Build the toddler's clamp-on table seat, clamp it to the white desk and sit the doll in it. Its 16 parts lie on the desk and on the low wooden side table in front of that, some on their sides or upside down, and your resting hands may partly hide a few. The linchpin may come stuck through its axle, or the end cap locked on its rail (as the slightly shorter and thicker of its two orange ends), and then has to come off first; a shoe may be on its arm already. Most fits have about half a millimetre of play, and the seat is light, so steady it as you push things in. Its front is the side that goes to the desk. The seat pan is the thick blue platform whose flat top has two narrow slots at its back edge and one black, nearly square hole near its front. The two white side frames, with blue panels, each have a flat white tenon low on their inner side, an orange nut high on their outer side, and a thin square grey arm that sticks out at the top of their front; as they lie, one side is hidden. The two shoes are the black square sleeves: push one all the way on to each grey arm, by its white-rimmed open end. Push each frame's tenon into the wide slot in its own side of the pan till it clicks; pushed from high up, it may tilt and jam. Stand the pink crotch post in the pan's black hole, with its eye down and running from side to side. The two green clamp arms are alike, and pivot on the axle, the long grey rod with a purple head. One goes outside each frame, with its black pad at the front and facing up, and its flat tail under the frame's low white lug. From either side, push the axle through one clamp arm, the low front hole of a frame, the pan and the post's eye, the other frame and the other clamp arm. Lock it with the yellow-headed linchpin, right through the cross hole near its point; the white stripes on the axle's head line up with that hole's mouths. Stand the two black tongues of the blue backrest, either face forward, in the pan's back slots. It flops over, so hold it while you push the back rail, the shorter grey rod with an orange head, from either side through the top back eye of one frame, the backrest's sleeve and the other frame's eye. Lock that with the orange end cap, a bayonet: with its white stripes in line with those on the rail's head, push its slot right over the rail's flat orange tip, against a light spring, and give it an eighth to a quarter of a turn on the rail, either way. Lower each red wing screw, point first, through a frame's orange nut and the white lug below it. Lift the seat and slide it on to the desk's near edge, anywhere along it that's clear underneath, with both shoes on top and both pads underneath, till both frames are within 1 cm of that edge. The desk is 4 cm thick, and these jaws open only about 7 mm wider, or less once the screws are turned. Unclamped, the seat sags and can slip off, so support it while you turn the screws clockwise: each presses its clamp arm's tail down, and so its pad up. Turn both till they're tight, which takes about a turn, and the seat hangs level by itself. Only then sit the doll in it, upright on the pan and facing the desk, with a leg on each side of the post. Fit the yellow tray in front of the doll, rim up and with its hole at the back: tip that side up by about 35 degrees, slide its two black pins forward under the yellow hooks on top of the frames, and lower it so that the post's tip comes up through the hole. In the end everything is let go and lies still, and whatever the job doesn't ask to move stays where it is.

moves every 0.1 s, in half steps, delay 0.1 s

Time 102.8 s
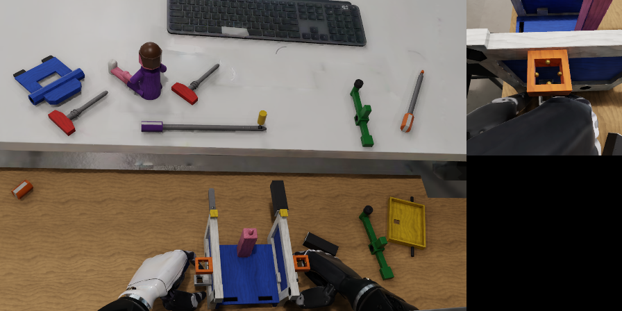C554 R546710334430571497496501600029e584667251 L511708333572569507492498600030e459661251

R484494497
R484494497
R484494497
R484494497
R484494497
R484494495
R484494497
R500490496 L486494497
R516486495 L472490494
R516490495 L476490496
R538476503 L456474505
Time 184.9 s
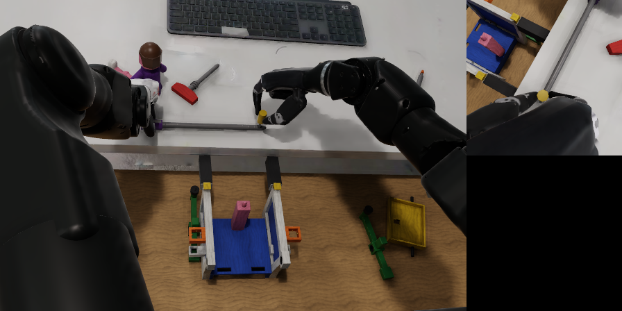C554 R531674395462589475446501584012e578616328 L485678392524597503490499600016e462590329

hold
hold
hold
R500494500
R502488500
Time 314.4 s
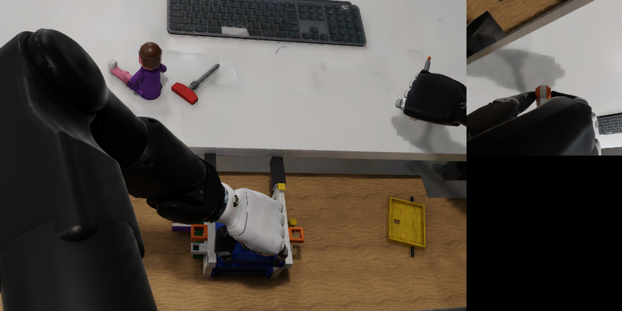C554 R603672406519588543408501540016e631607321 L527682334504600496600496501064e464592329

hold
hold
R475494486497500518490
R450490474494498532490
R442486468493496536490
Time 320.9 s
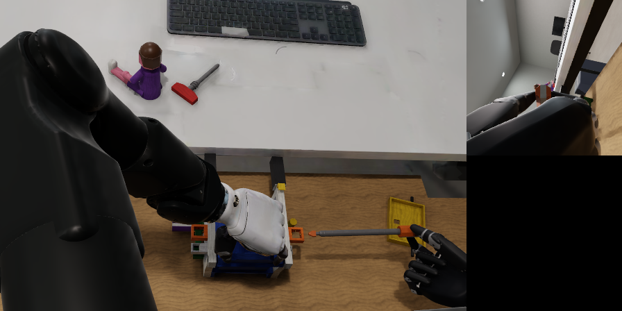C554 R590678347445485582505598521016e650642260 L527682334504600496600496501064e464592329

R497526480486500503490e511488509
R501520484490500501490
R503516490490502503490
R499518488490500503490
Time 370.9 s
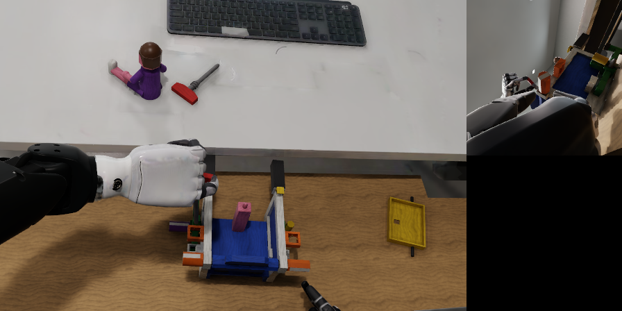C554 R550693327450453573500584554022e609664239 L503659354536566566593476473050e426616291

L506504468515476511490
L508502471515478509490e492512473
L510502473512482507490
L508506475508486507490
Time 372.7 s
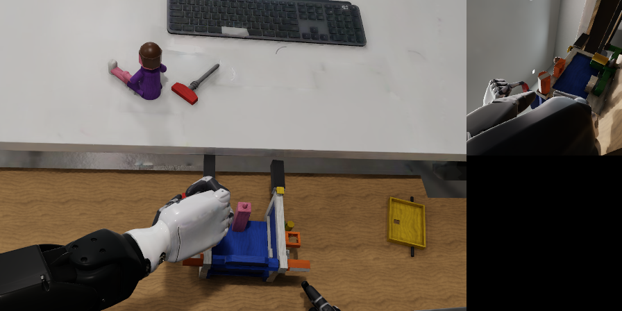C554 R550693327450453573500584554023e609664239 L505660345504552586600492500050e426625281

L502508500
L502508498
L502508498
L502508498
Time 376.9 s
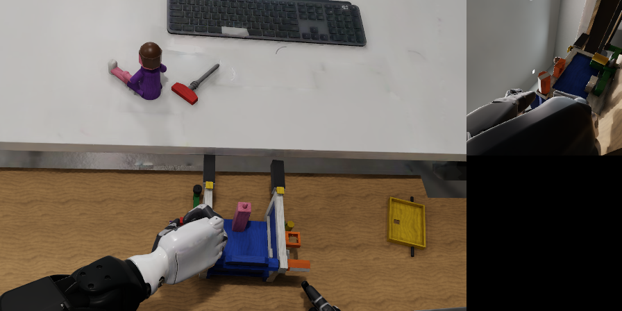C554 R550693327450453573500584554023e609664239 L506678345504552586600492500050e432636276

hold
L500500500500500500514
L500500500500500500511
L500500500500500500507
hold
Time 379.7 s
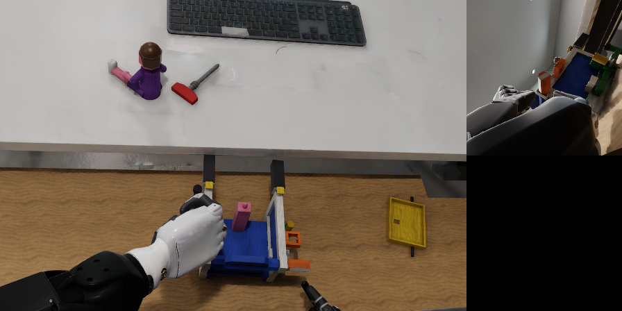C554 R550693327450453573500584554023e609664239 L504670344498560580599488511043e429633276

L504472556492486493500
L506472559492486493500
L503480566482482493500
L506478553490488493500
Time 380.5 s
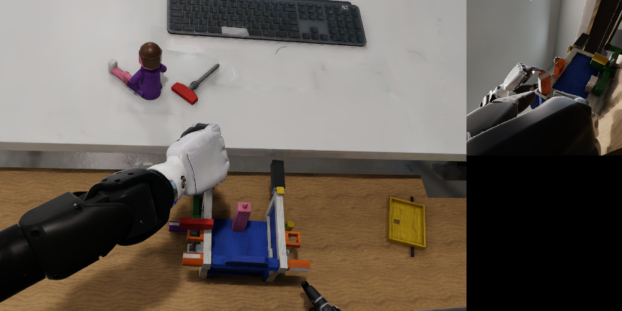C554 R550693327450453573500584554023e609664239 L503664366487576564591484538043e437631293

L505492565483482491500e530478556
L504488556490486493500
L508484559492486493500
L505496567485480491500
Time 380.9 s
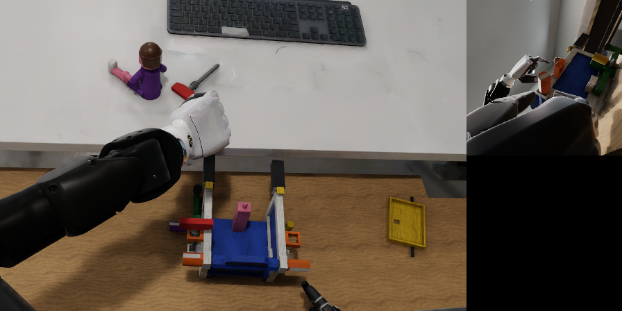C554 R550693327450453573500584554023e609664239 L503663376484582555586485548043e442628301

L506496551488486493500
L512494553488488493500
L507504563483482491500e544474551
L506500551488486493500e535474543
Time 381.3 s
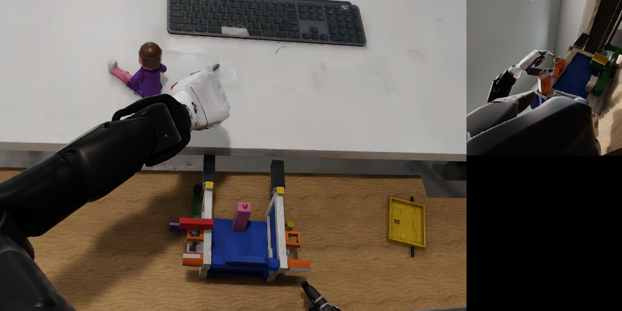C554 R550693327450453573500584554023e609664239 L503665387482589543579487560043e449627308

L508494553492488495500
L508504555488486493500
L512508553488488493500
L518498531496494494500
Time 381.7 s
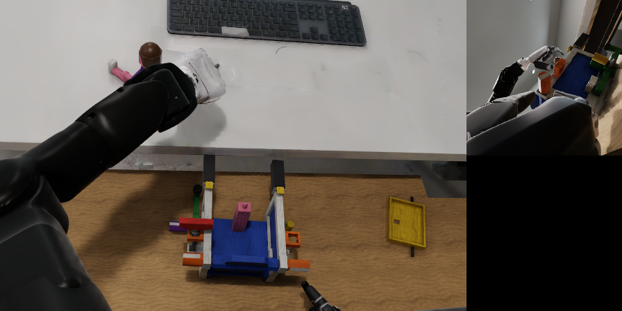C554 R550693327450453573500584554023e609664239 L501667397480593532571491570043e456623316

L514496525496496494500
L510502527494494494500e524478522
L508504527494494496500e526476524
L508496527498496498500
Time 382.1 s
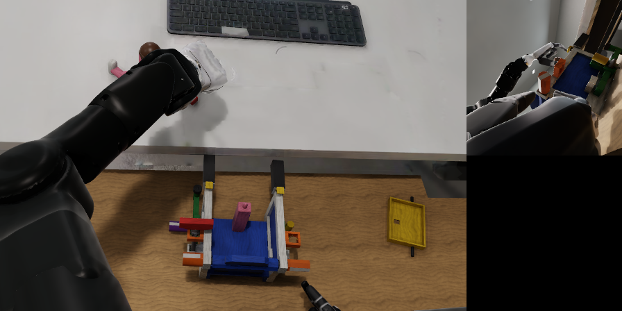C554 R550693327450453573500584554023e609664239 L502668401482595526567492574043e462621320

L509496521498496496500
L511500517498496496500
L511502517496498496500
L513500515496498496500
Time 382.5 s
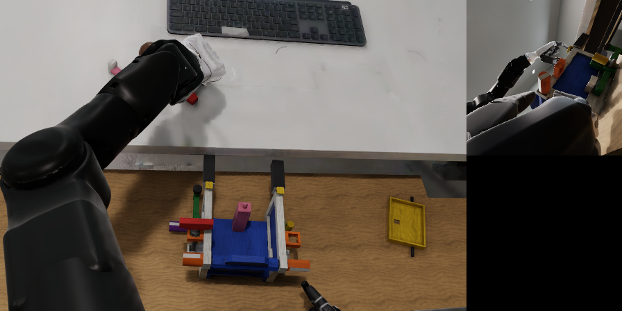C554 R550693327450453573500584554023e609664239 L502669405481595523564494577043e466618323

L513498515
L513496509
L512496503e504488506
L510496503e500488504
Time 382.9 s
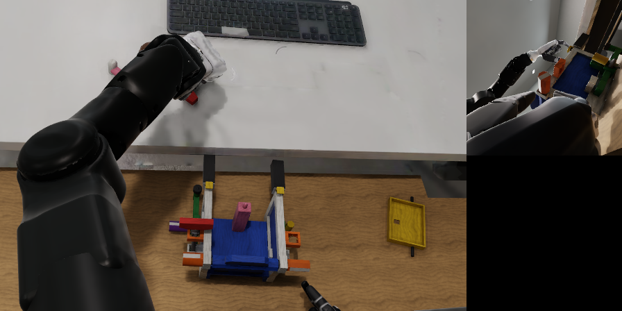C554 R550693327450453573500584554023e609664239 L503670407482596521563494578043e469617324

L502494506
L502494506
L504496502
hold
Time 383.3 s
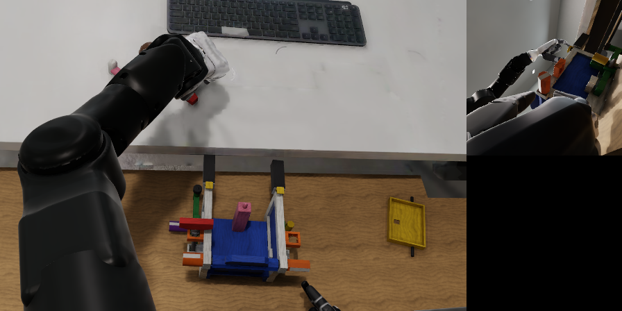C554 R550693327450453573500584554023e609664239 L503670407482596522563494577043e470616325

hold
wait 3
L498516504
L495528508500498498500
L494536506
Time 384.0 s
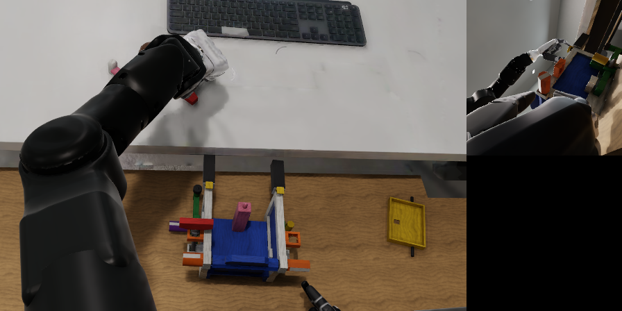C554 R550693327450453573500584554023e609664239 L503670408484596523562492578043e470616325

L500528500
L502526498
L502522500
L500522498
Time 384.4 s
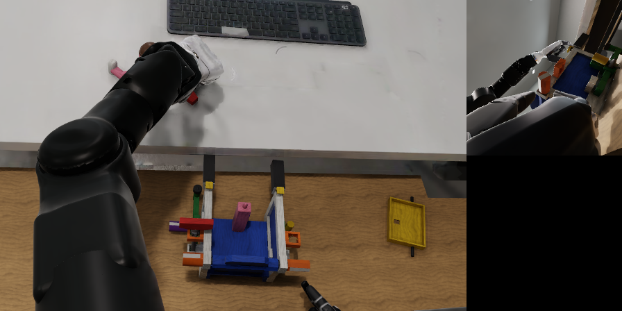C554 R550693327450453573500584554023e609664239 L502674410484596523562491578043e474617325

L502520498
L500518500e520494507
L502516498498502502480e520492507
L500510502500502504480
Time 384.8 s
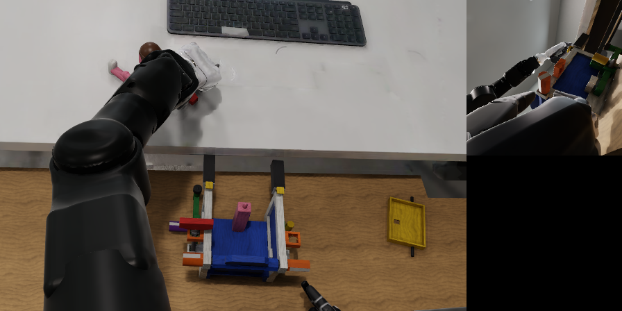C554 R550693327450453573500584554023e609664239 L501678410485596522562492578037e477618326

L504508500500502502472
L506504498498502500480
L506504496498502500487
L504504496498502502487
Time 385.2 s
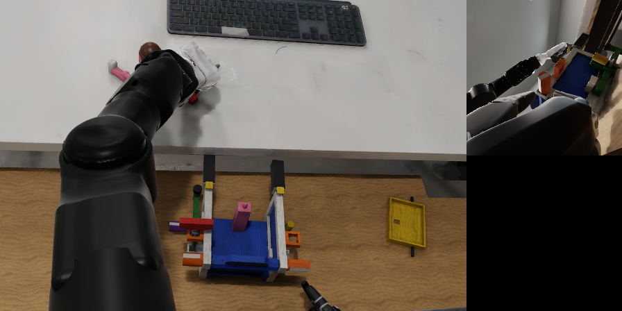C554 R550693327450453573500584554023e609664239 L501679410484596523562492578018e479617327

L504504496498502502487
L504504496
L504504496
L502502496
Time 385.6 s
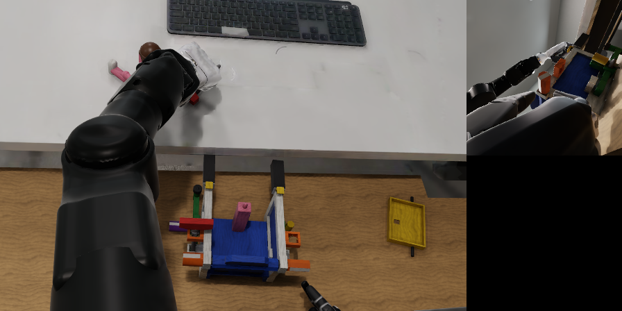C554 R550693327450453573500584554023e609664239 L502679410484596522562493578018e479617327

hold
hold
L496502500
hold
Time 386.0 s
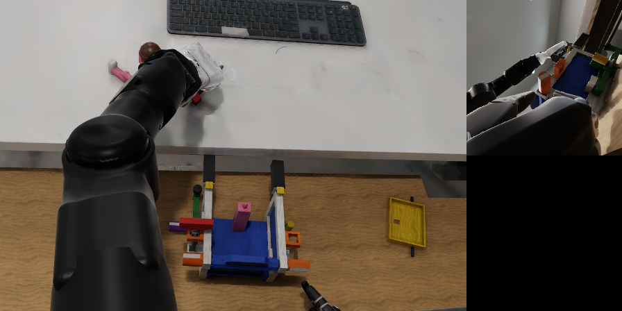C554 R550693327450453573500584554023e609664239 L503679410484596522563492577018e479617327

L496482500
L496466500
L494454504
L494450506
L495464508
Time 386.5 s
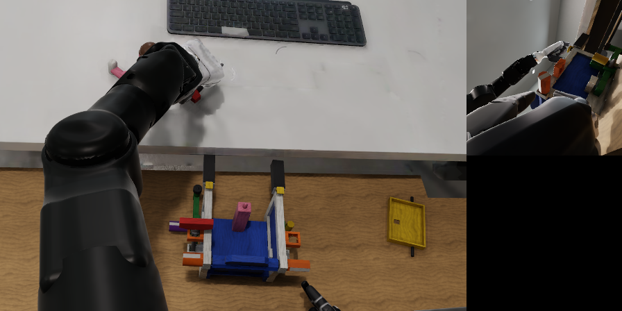C554 R550693327450453573500584554023e609664239 L502674409483596521563495577018e474615327

L497480508
L500492504
L500496502
L500496502
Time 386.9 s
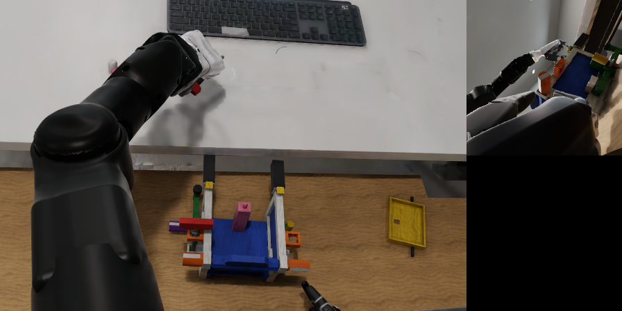C554 R550693327450453573500584554023e609664239 L502671409483596521563494577018e472613327

L498496502
hold
hold
hold
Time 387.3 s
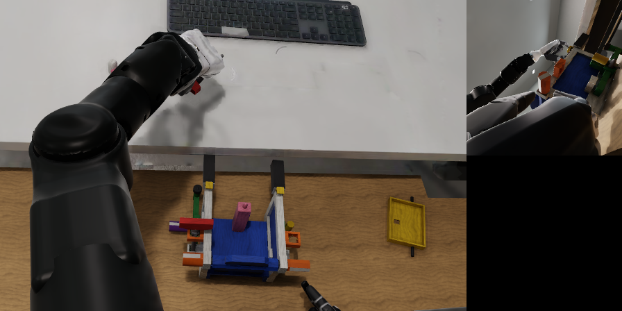C554 R550693327450453573500584554023e609664239 L502671410483596522563494577018e472613327

hold
R504490478511500489540 L511498491493496487490
R507480458522500478540 L521494483484492477490
R510478449522500476526 L522492480480492472490
R511478453522500476512 L522492480480492472490
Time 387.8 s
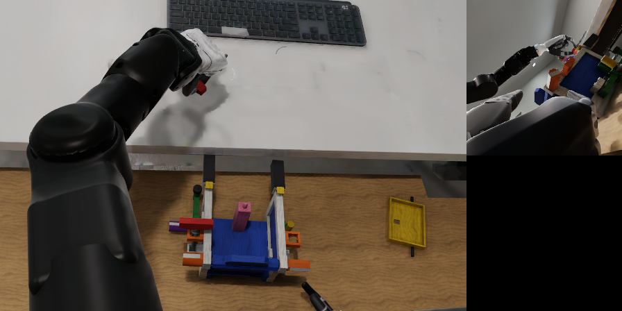C554 R551690323444451567508578563060e610663235 L505669408494599514559492580018e472613327

R513478461522502476507e488488445 L522492480480490472490
R512478467522502474500e480488442 L522494480480492472490
R512476473522504478500 L522496478480492472490
R508474476522502478500 L522496478480492472490
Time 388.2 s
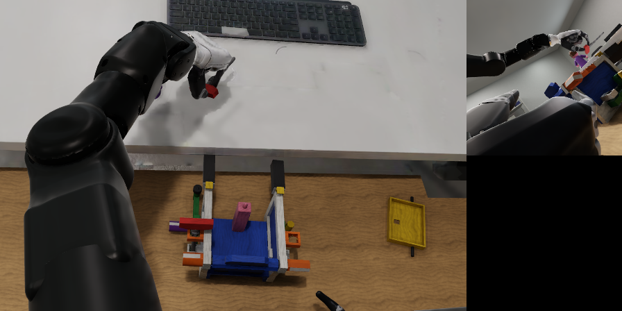C554 R553686316435453559522563575067e610661227 L509667404514599500552493585018e471614326

R509472485524502476500 L526496478480492472490
R511472491524502476500e478492468 L526496478480492472490
R510474495524502474500e472494470 L528496476480492472490e498504498
R510472499522504476500 L528496476480492472490e498506498
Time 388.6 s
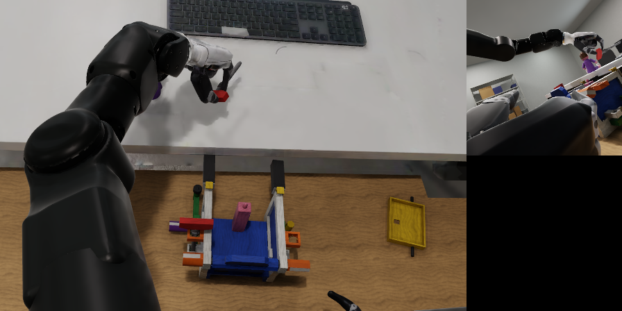C554 R555680313426456551532543585067e609659222 L514665400535593488544495589018e471615326

R506470504524502478500 L518500477480492476490
R507470511524502476500e484500495 L520496479480490472490
R507470517524502474500e480504499 L522496480480490472490
R507466521526502476500 L524498478480492472490
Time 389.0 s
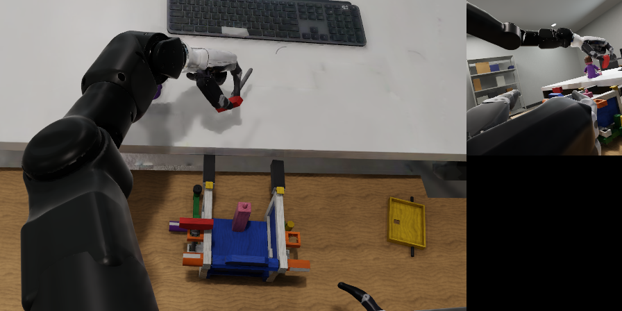C554 R556675314418463544539521590067e607659220 L519663395553582478538500592018e471617325

R502470522526500476500 L526498478480492472490
R502470528526502476500 L528498478480492472490
R504468534528502476500e494512526 L526498476480490472490
R503468536528502474500 L526498476480490472490
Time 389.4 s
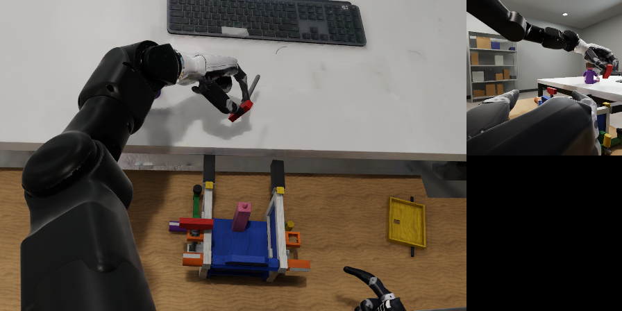C554 R556671317412472539541499591067e606660222 L523662392570566471533507594018e471621323

R501468540528502474500 L526498474478492472490
R499468542528500476500 L524498476478492472490
R501470546528500476500 L528496476480492470490
R500472550526502474500 L528498474480492470490
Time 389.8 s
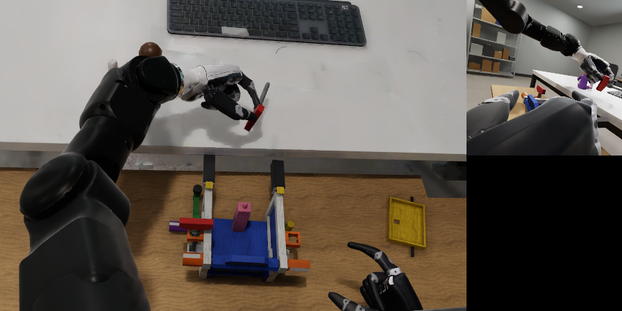C554 R556666324408483534538475589067e606662229 L528660388583545468529514595018e470627320

R496472552526502474500 L528500474480492472490
R494474552528500476500 L526498476480490472490
R496476554528500476500e529506572 L528498476480490470490
R496478558528500474500e535502577 L526498476480490470490
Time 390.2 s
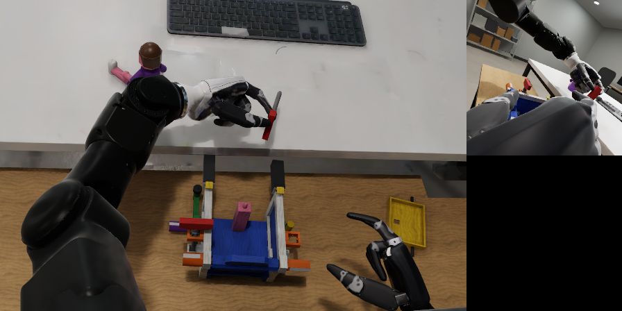C554 R555661333406494533532453582067e607664239 L533658383592523469527522594018e471633315

R490480557528498470500 L528500476478490472490
R490482557526500472500 L528498476480490472490
R490482559526500474500 L517500485489494483490
R490484561528500474500e532486589 L506506494496498494490
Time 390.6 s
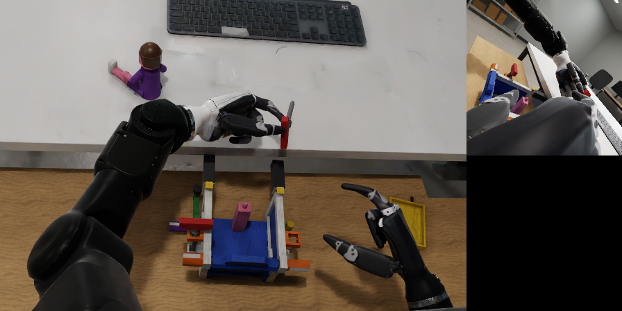C554 R554659343406507533520434572068e612664252 L537657379596501472526530592018e472640310

R489484563528500474500e537480595
R486488561528496470500
R485490563528498472500 L504498502
R485492565526500474500 L504498502
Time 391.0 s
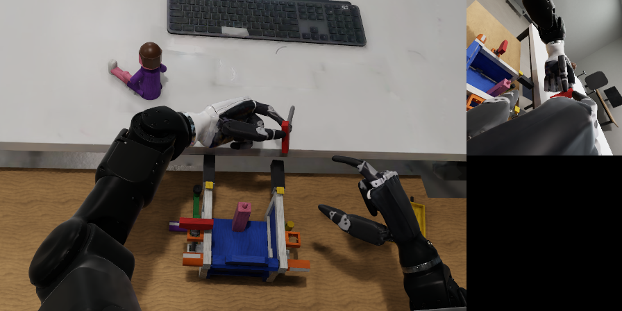C554 R552658355409519536506419559068e616662267 L538658378596499473526531591018e472641309

R482494559524500478500e514470587
R482492551521498482500e520466582
R485498541520496479500
R494494528513500487500
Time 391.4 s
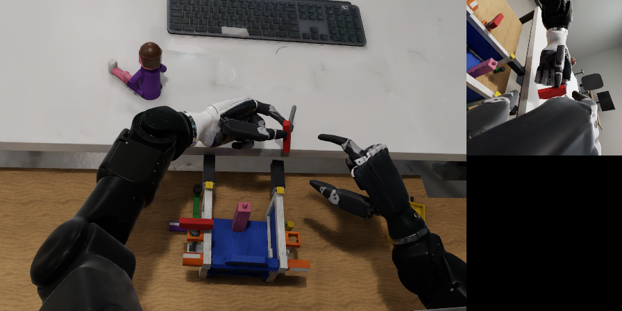C554 R549658364412527539493411546068e618657281 L538658378596499473526531591018e473641309

R493496520509500493500
R493500518509500491500e511478537
R491502519509500491500e513474541
R493498520509498491500
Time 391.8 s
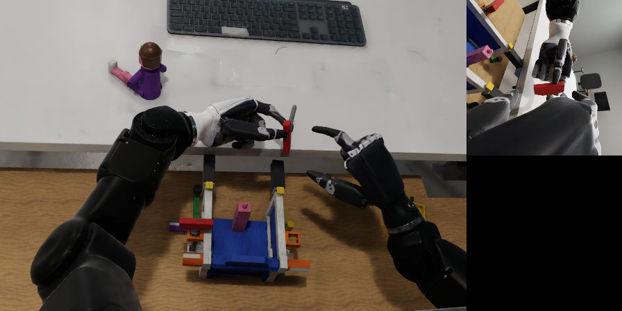C554 R548658368414530541487409540068e618655287 L538658378596499473526531592018e473641309

R495496520507500492500
R495498518506500494500
R493498516508500495500e502482530
R493498512506500494500e506480529
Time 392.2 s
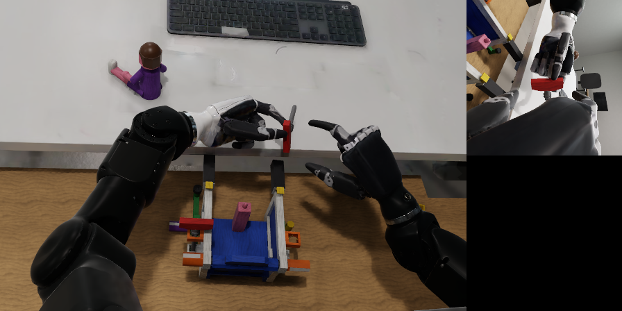C554 R547659371415532542483408537068e619652291 L538658378596499473526531592018e473641309

R496496506 Le492494501
R502494506 Le492494501
R502496504 L498502498
L496500500
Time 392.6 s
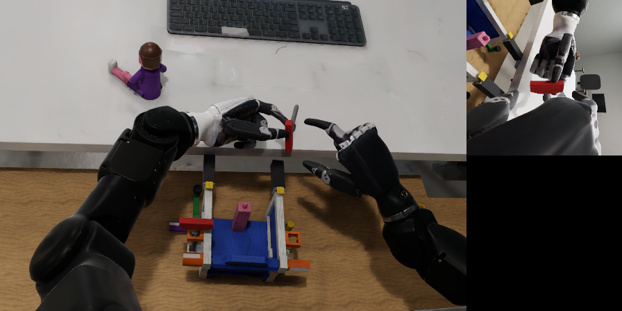C554 R546659372416534542481408535068e619650294 L539658378596498473526530592018e472640310

hold
hold
hold
hold
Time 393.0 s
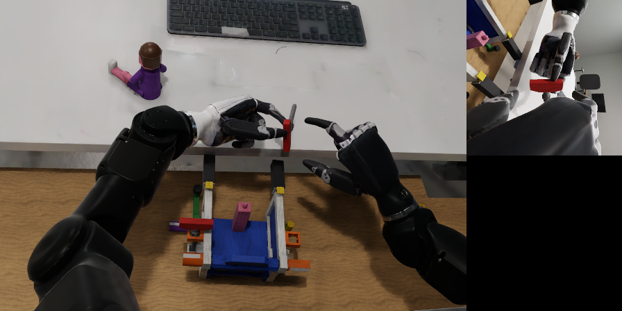C554 R546658372416533542481408534068e619650294 L538658378596499473526530592018e472640310

hold
hold
R488504505
R477506510500498500500
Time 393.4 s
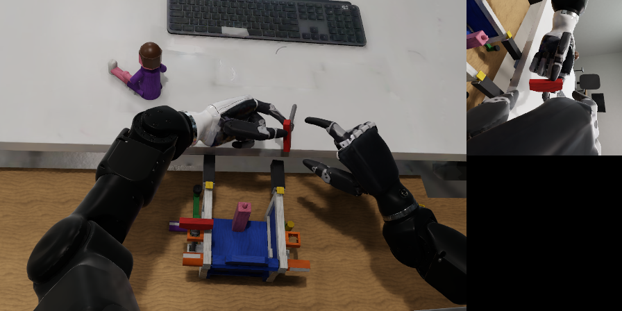C554 R546659373416534543481408535068e619650295 L538658378596499473526530592018e472640310

R469504510
R471502508
R475502506e488490521
R480504505e490488521
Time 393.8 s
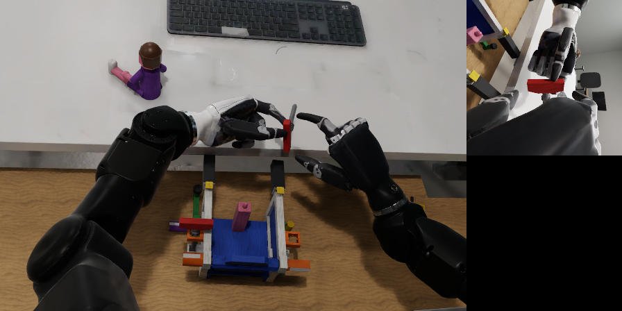C554 R543660375416533543481408535068e615649297 L538658378596499473526530592018e472640310

R480504505
R483502507
R484502503
R490500501500498500482
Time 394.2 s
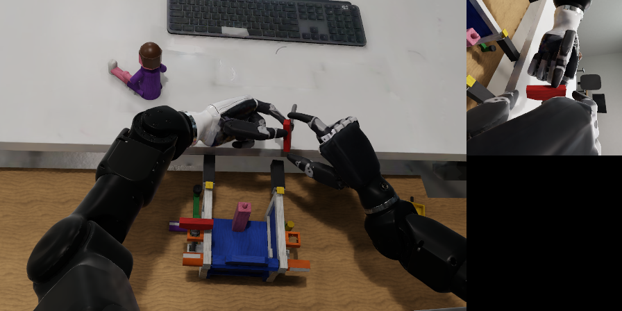C554 R540661376416534542480408535068e613648300 L538658378596499473526530592018e472640310

R494500500500498500482
R496500500500498500460
R496500500500500500460e503492508
R496500500500500500460e503494508
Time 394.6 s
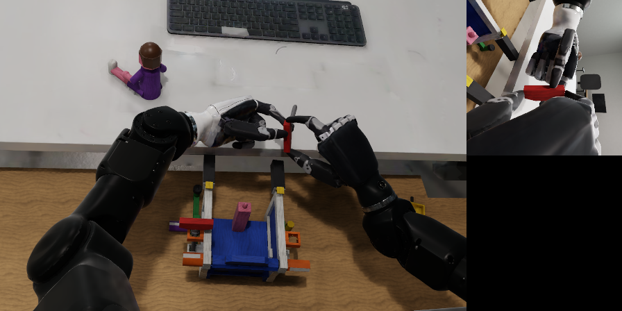C554 R540661377416534543480408535050e613648301 L538658378596499473526531592018e472640310

R494498498500498500460
R496500498500498500460
hold
hold
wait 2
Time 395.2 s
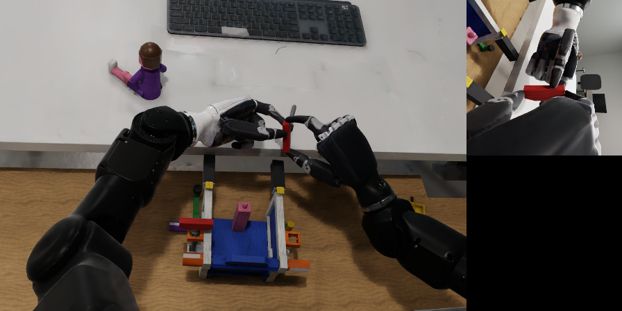C554 R540661377416534542480408535050e613647302 L538658378596499473526531592018e472640310

hold
L500500500500500500514
L500500500500500500510
L500500500500500500505
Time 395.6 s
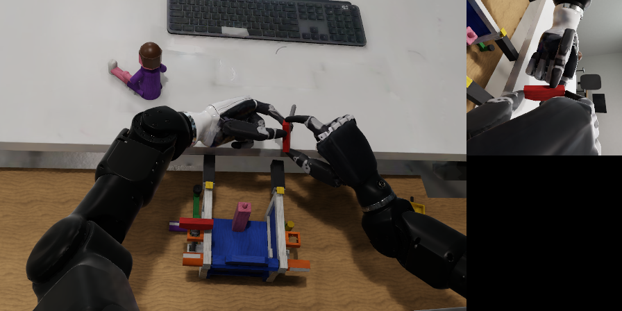C554 R540661377416534542480408534050e613647302 L538658378596499473526531592018e472640310

hold
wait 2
L496502500500500500520
L492502501500500500520
L482500505500500500511
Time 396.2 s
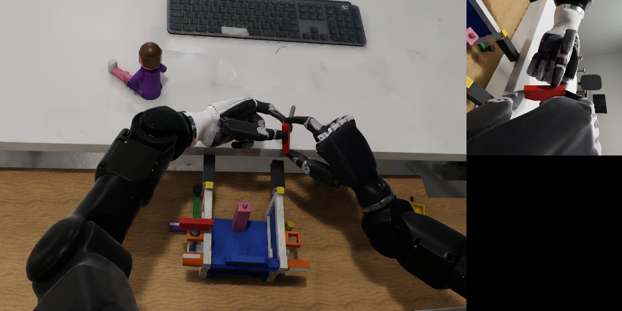C554 R539661377416534542480408535050e613647302 L538658378596499473526530592030e471640310

L473500508
L467498512
L471498510
L475498508
